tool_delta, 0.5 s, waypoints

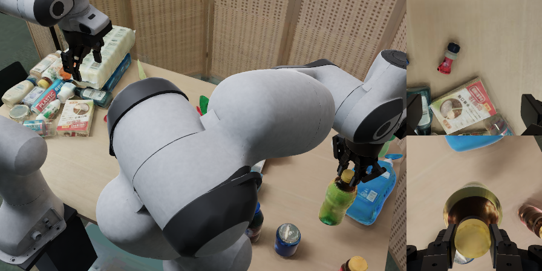R 341 746 544, 0 100 -2, 55 -1 -84, 28. L -323 714 886, -1 100 1, -44 1 -90, 85. Camera 1023, 0 75 67, 100 0 0

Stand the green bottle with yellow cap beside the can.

R437551568501501496472
